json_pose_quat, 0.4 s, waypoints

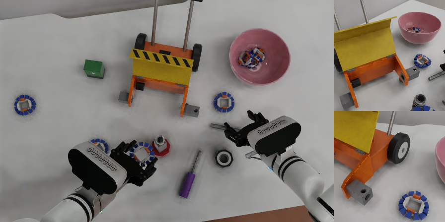R 338 -198 47, 67 23 -71, 32 -95 -1, 58. L 281 44 143, 47 -53 -71, -74 -67 0, 52. Camera 152 9 975, 25 -4 -97, -15 -99 0
{"right": {"position": [0.338, -0.198, 0.047], "rotation": [0.065, -0.911, -0.150, -0.378], "gripper": 0.058}, "left": {"position": [0.281, 0.044, 0.143], "rotation": [0.157, 0.845, -0.374, 0.349], "gripper": 0.052}}

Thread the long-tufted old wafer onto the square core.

{"right": {"position": [0.338, -0.198, 0.048], "gripper": 0.059}, "left": {"position": [0.279, 0.040, 0.145], "rotation": [0.163, 0.838, -0.388, 0.347], "gripper": 0.011}}
